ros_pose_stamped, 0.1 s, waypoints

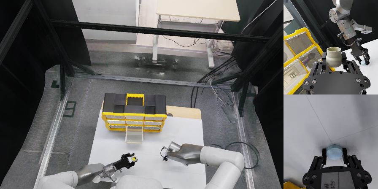R 332 -158 13, 3 7 -100, -93 36 -1, 33. L 264 60 165, 43 -84 35, -65 -55 -53, 33. Camera 56 15 1346, 48 3 -87, 10 -99 2
right_pose: {position: {x: 0.3321, y: -0.1575, z: 0.0135}, orientation: {x: -0.567, y: 0.823, z: 0.019, w: 0.033}}
right_gripper: {position: 0.0330}
left_pose: {position: {x: 0.2640, y: 0.0604, z: 0.1645}, orientation: {x: 0.379, y: -0.429, z: 0.794, w: 0.205}}
left_gripper: {position: 0.0329}

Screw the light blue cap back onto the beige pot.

right_pose: {position: {x: 0.3311, y: -0.1591, z: 0.0447}, orientation: {x: -0.565, y: 0.824, z: 0.019, w: 0.029}}
right_gripper: {position: 0.0006}
left_pose: {position: {x: 0.2642, y: 0.0605, z: 0.1644}, orientation: {x: 0.379, y: -0.429, z: 0.794, w: 0.206}}
left_gripper: {position: 0.0000}
